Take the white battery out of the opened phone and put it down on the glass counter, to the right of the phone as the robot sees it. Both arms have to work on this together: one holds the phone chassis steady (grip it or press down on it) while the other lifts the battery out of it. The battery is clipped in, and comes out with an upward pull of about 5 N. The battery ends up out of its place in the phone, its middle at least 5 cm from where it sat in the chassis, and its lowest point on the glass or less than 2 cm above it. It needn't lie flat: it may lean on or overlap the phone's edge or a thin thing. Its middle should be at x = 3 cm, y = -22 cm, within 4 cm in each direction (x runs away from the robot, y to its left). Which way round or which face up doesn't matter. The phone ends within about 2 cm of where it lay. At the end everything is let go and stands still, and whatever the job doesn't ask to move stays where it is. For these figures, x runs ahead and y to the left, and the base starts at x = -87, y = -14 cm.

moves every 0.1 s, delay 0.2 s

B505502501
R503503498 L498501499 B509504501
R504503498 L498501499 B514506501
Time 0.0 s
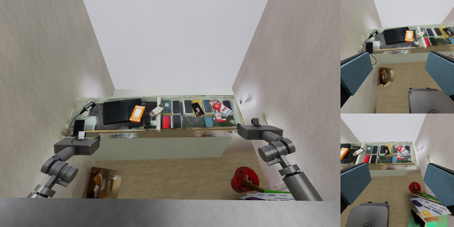C552 R598674364501568573600500499083e602634249 L398684354500567575600503497082e392637237 E500552

R502502499 B517508501
B518508500
B518508500
B518508501
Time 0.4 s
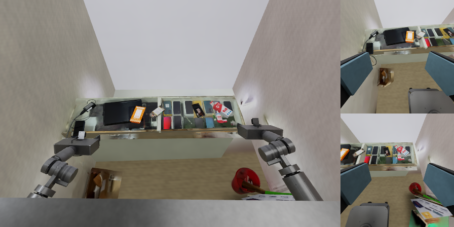C552 R598674364501568573600500499083e602634248 L398684354500567575600503497082e392637236 E500552

B518508501
B518508501
B518508501
B518508500
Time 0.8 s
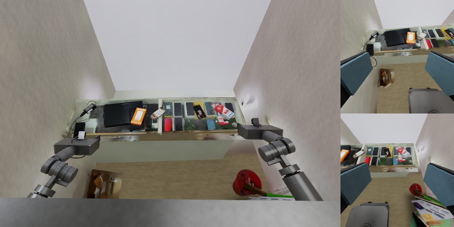C552 R598674364501568573600500499083e602634248 L398684354500567575600503497082e392637236 E500552

B518508500
B518509501
B518509501
B518509501
